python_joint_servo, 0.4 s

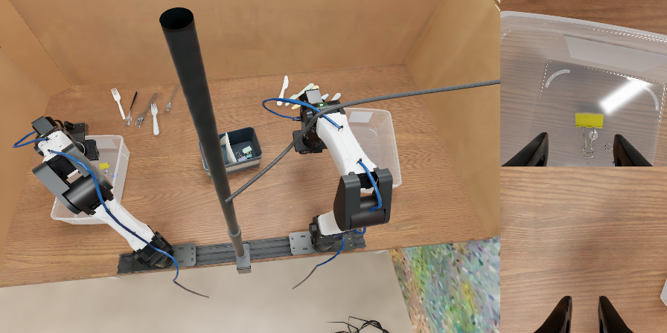R joints 5 79 66 -68 1 5, 268 -232 164, 16 0 -99, 0 -100 0, 19. L joints 39 109 81 -38 11 31, 368 506 100, 41 8 -91, 11 -99 -4, 44. Camera -188 -23 965, 46 -2 -89, -9 -100 -2
right.servo_j([0.090, 1.380, 1.159, -1.182, 0.010, 0.082])
right.gripper.move(0.019)
left.servo_j([0.686, 1.907, 1.419, -0.666, 0.197, 0.536])
left.gripper.move(0.044)

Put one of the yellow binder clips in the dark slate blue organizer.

left.servo_j([0.693, 1.960, 1.378, -0.606, 0.237, 0.541])
left.gripper.move(0.045)
